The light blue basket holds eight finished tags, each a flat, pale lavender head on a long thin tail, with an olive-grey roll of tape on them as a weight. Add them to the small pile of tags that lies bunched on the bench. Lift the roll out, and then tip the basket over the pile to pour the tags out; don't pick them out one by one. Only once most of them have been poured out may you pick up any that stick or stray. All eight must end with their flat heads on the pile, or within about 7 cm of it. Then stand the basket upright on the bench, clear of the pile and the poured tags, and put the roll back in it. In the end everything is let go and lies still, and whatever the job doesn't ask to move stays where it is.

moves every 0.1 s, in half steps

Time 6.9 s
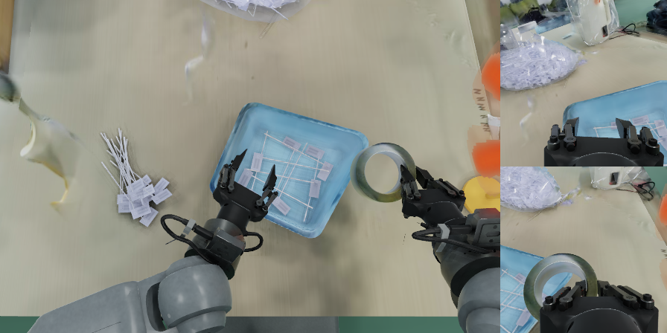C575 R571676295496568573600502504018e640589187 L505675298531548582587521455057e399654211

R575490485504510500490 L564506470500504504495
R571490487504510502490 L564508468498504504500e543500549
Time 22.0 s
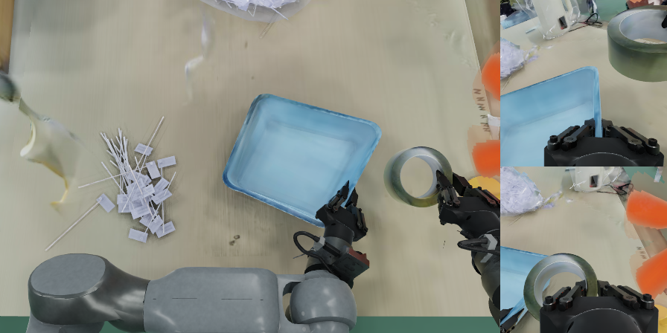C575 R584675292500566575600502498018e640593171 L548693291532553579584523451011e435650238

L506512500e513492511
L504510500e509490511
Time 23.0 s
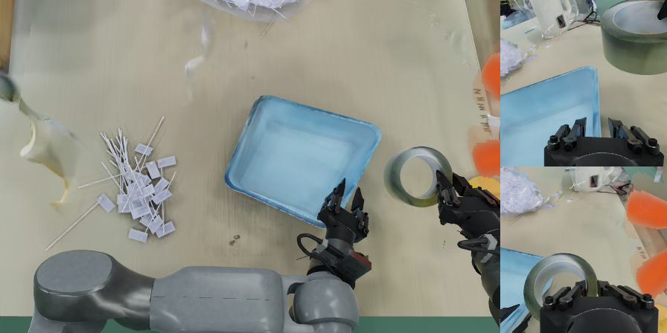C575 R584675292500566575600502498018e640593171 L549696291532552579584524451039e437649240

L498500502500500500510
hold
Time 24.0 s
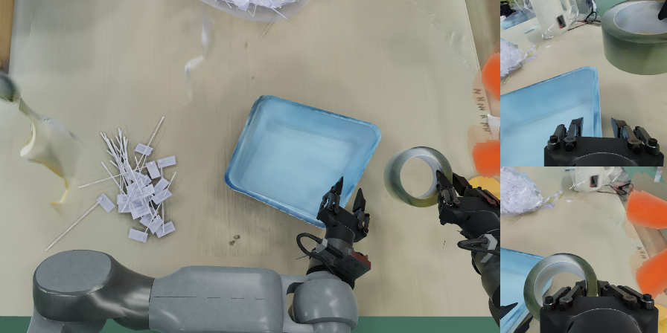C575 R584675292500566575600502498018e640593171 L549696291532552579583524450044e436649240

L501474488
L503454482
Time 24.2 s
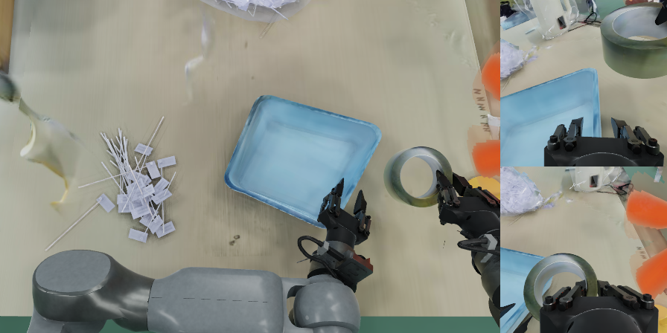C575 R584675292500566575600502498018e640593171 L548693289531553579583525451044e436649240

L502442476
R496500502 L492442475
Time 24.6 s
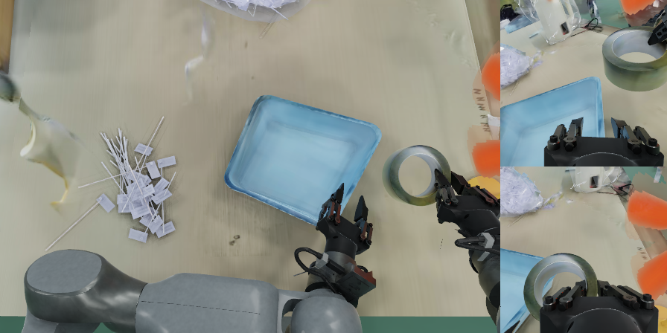C575 R583675293500567575600502498018e640593174 L545683285531553579584524451044e433648240

R453506519498494500490 L451464483e453474513
R438506526498492500490 L441470484
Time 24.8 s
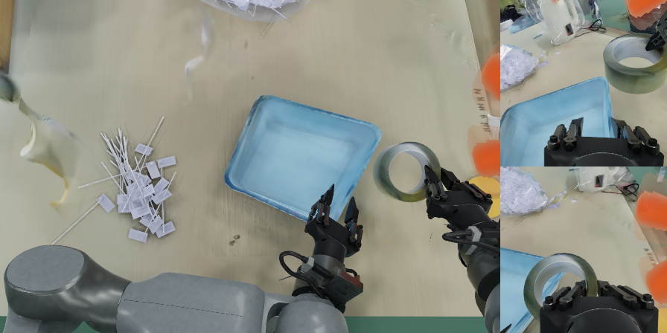C575 R578675295498567574600503500018e640591181 L539680284531553579584524451044e428645241

R432510526498490500490 L443474478
R428510527496490498490 L441476482500498496506
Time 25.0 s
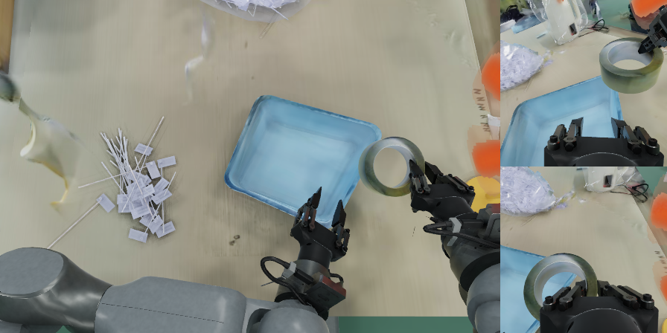C575 R573676297497567574600503502018e640589187 L535678282531553579584524451044e424644241

R430512525496492498490 L441478488499498492506
R426508529498490500490 L438480494499496488514e427474487
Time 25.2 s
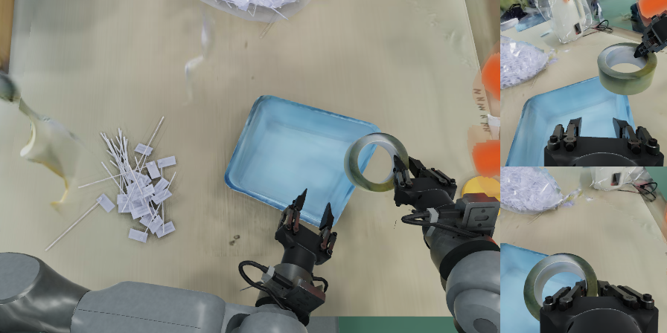C575 R567677300496568573600502504018e638587198 L528676281532552579585522452049e417643239

R428510527498490500490 L438480498499494486511e425474479
R430508529498492498490 L438484496497494486517
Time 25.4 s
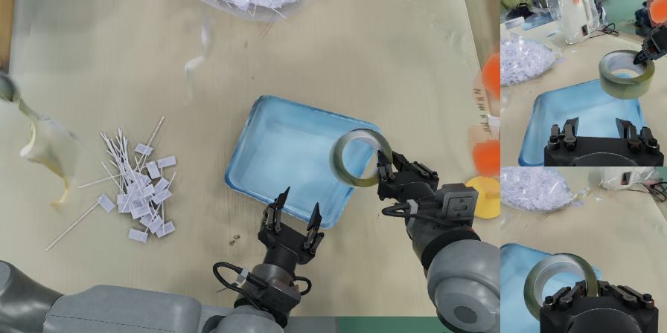C575 R560678302493569572600503507018e635585206 L522674281532551580587518454058e409640237

R428508527496492498490 L436486496497494486511
R426508529498490500490 L436484498497494486516
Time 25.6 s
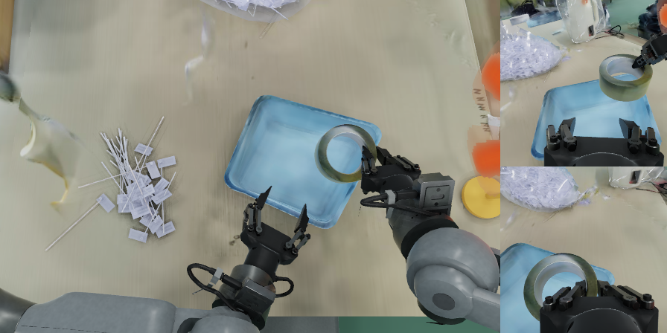C575 R552679306492570571600502509018e631584217 L513673281533550580589512456070e399637233

R428506529498490500490 L436484498497494486511
R432510526496492500490 L440484500497494486517e432486441
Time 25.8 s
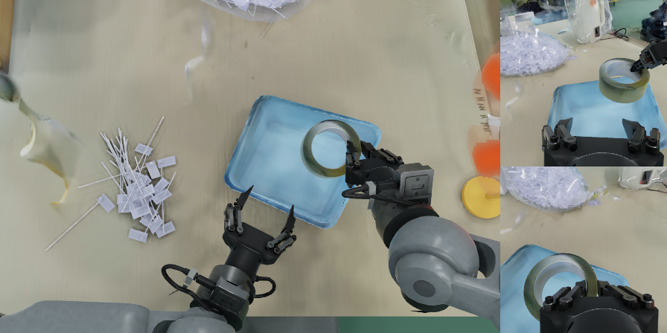C575 R546680308490571570599502512018e627584224 L506672281534549580590507457079e392634228

R432510528498492500490 L444486498497494488512e438486440
R448526523496494500490 L458490497499494490509
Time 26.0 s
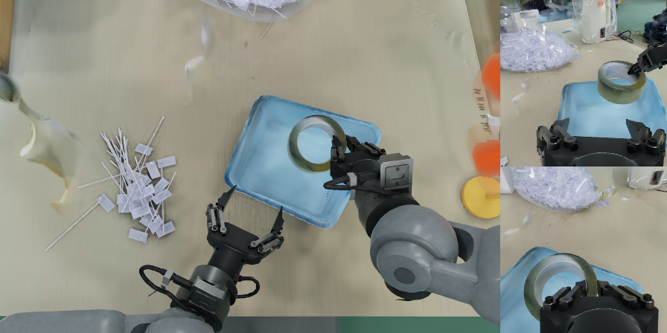C575 R540682311488571569599502514018e623584229 L501671281534549580591503459088e386633222

R461540513492496499490 L474490498500496494500
R480556505490498499490 L490496497
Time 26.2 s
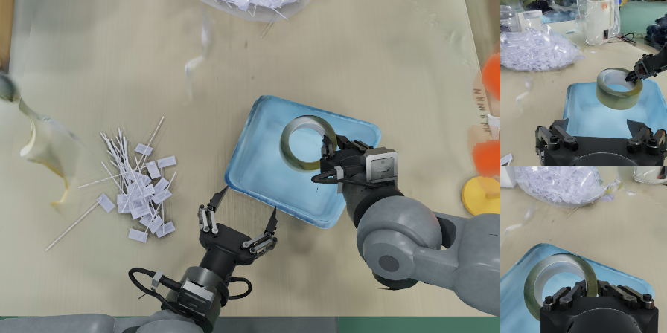C575 R537686312488573567599503515018e620585233 L499670281534548581592501460089e384632220

R490566501490498497490
R498574498488500497490
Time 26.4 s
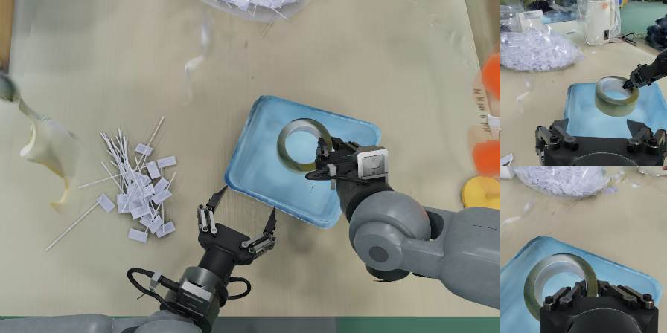C575 R536692312488576564599502515018e617587236 L498670281534548581592501461089e384632220

R498576496486500497490
R498568496488500497490
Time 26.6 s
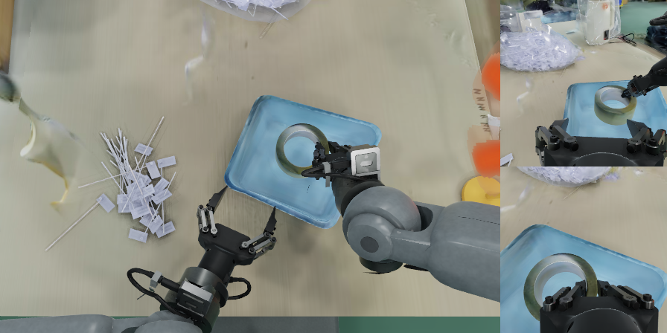C575 R536699312489578561599502515018e615589238 L498670281534548581592501461089e384632220

R498560498492498499490
R498546496
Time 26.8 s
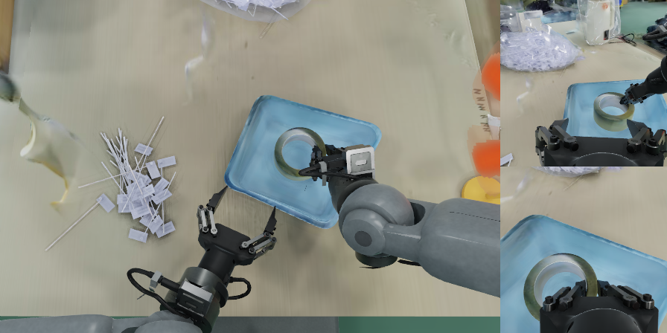C575 R536705312489580559599503516018e614591240 L498670281534548581592501461089e384632220

R502534496496500498490
R500520498
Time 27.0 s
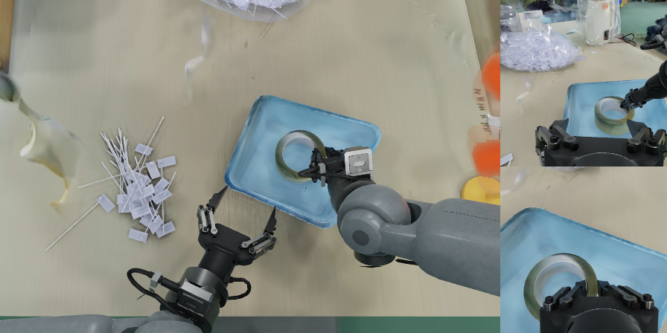C575 R536707312489580559599502516018e613592240 L498670281534548581592501461089e384632220

R498512500
R500508500500500500532
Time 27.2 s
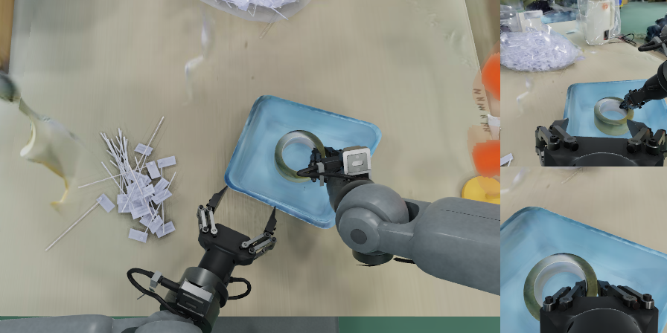C575 R536708312489580559599502516020e612592241 L498670281534548581592501461089e384632220

R500506498500500500532
R500504496500500500528
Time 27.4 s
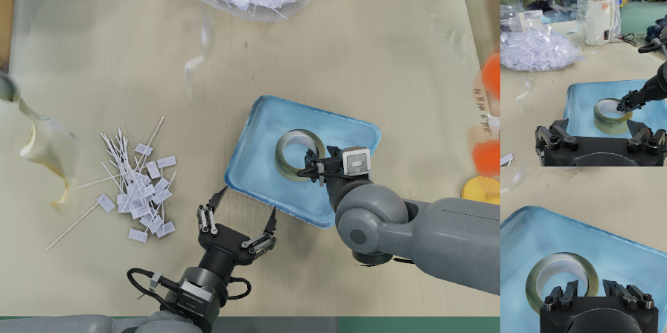C575 R536708312489580559599502515044e612593241 L498670281534548581592501461089e384632220

R498502498500500500510
R500502496
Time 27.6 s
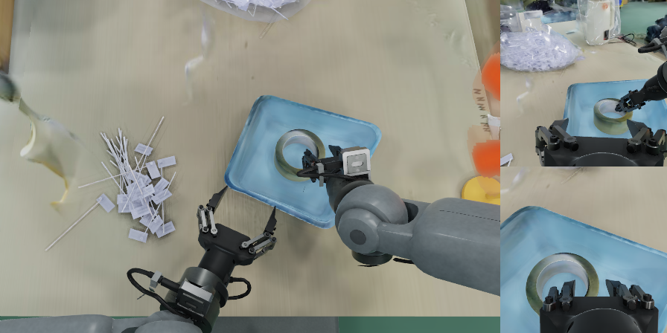C575 R536708312489580559599502515049e612593241 L498670281534548581592501461089e384632220

R500502496
hold
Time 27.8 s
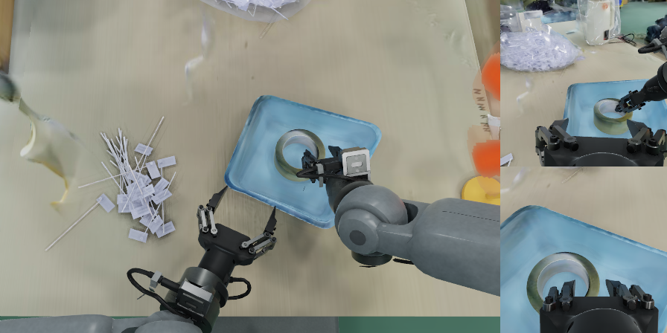C575 R536708312489580559599502516049e612593241 L498670281534548581592501461089e384632220

hold
R502492496
